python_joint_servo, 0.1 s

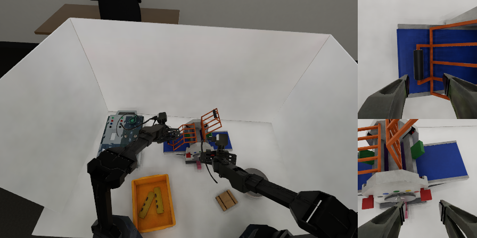R joints 42 -4 41 -64 33 93, 353 -107 208, 71 0 -70, 0 -100 0, 41. L joints -20 18 14 -4 35 -26, 452 117 138, 35 -16 -92, 12 -97 22, 41. Camera -73 63 980, 62 1 -78, 5 -100 3
right.servo_j([0.732, -0.074, 0.723, -1.124, 0.576, 1.615])
right.gripper.move(0.041)
left.servo_j([-0.345, 0.316, 0.242, -0.076, 0.608, -0.455])
left.gripper.move(0.041)

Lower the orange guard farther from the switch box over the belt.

right.servo_j([0.621, -0.144, 0.528, -0.730, 0.727, 1.197])
right.gripper.move(0.042)
left.servo_j([-0.241, 0.306, 0.182, -0.062, 0.744, -0.645])
left.gripper.move(0.042)
